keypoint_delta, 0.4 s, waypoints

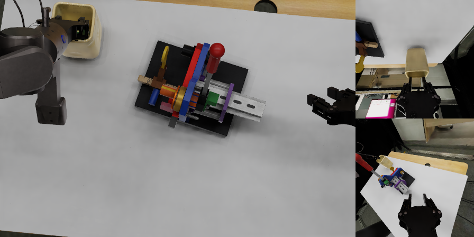R 250 916 228, -50 70 51, 86 35 37, 39. L -198 955 380, 3 83 55, -100 0 7, 35. Camera 1087, 0 98 20, 100 0 0

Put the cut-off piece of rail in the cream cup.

R500500500496498499504501502 L500495500496501501505501500
